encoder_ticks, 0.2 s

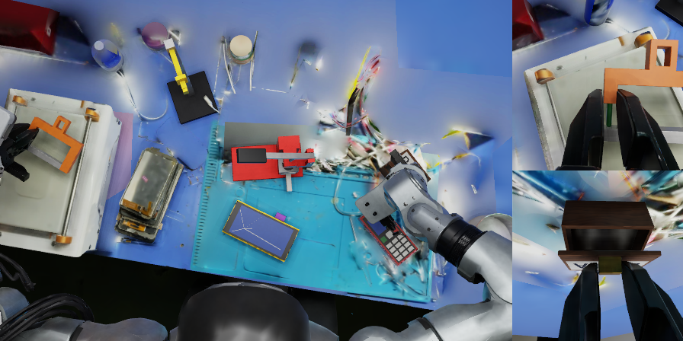R joints -75 -79 90 -17 -27 18 60, 271 -265 70, 25 -30 -92, 78 62 1, 16. L joints -32 90 -13 30 -44 28 -59, 307 375 169, 61 -26 -75, -47 -88 -8, 10. Camera 159 8 873, 14 0 -99, 4 -100 1
1196,1153,3072,1857,1744,2258,2728,16,1682,3069,1906,2395,1550,2364,1378,10

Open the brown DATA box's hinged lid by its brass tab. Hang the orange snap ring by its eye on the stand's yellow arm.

1181,1143,3058,1900,1788,2182,2718,0,1702,3064,1934,2364,1521,2353,1419,0
